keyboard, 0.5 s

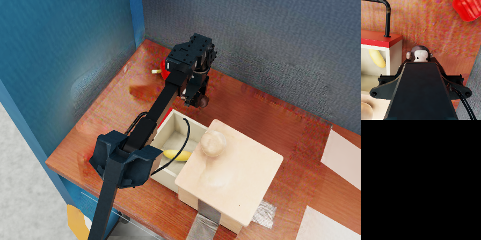R 33 790 514, -4 100 -3, 42 4 91, 29. Camera 879, 0 87 50, 100 0 0

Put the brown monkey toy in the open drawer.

> a23 r40 s55 e19 x7
